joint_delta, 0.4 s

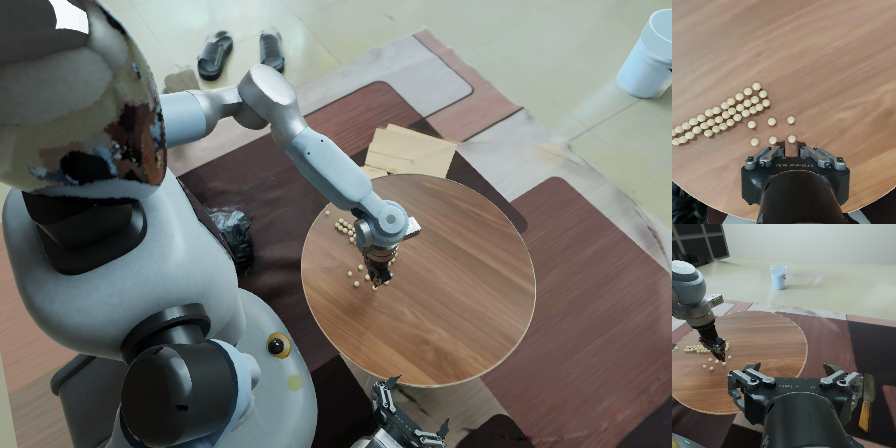R joints -110 77 71 136 18 -33 -38, 307 -323 266, 79 23 -57, 27 -96 -1, 104. L joints -8 -76 72 -77 -148 23 -66, 422 -14 32, 0 0 -100, -10 -100 0, 18. Camera 83 -387 1152, 26 44 -86, 86 -51 0

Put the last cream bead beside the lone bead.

L493586487440516526503501
